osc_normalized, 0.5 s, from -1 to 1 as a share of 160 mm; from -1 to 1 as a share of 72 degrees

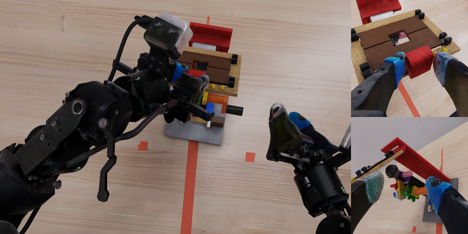R 296 -136 250, 91 36 -19, 12 -68 -72, 44. L 324 6 293, 55 -53 -65, -50 -83 25, 29. Camera 45 9 909, 33 3 -94, 9 -100 0

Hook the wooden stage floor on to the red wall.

[-0.006, -0.010, -0.001, -0.003, -0.001, -0.003, 0.04, 0.038, -0.005, -0.026, -0.001, 0.001, -0.003, 1.00]
